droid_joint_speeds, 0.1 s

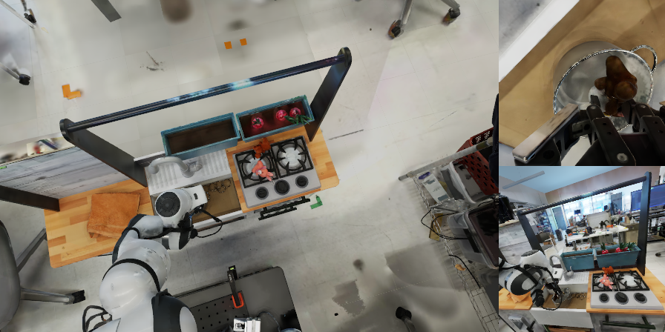R joints 9 72 -7 -90 26 170 21, 653 -3 81, 16 -1 -99, 63 77 10, 30. Camera 451 -199 1232, 24 -6 -97, -25 -97 0

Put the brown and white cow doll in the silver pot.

[0.00, 0.08, 0.00, 0.07, 0.00, 0.01, 0.01, 1.00]
